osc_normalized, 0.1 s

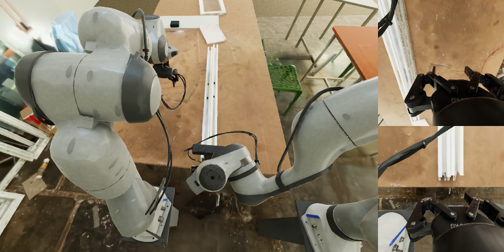R 157 131 93, 34 0 -94, 0 -100 0, 88. L 562 383 220, 0 1 -100, -1 100 1, 88. Camera -64 162 838, 52 9 -85, 10 -99 -4

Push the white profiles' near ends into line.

done
